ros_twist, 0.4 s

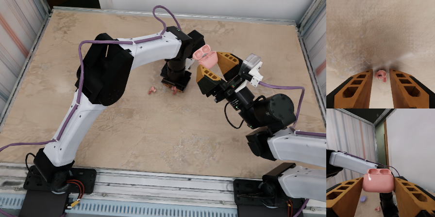R 256 -92 278, 64 69 33, 76 -64 -12, 60. L 357 -18 13, 5 -2 -100, -41 -91 0, 28. Camera -125 8 716, 48 1 -87, 6 -100 2

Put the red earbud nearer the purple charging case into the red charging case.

right_twist: {linear: {x: 0.000, y: 0.000, z: 0.000}, angular: {x: 0.00, y: 0.00, z: 0.00}}
right_gripper: {position: 0.056}
left_twist: {linear: {x: 0.002, y: 0.001, z: 0.000}, angular: {x: 0.01, y: -0.01, z: 0.00}}
left_gripper: {position: 0.014}
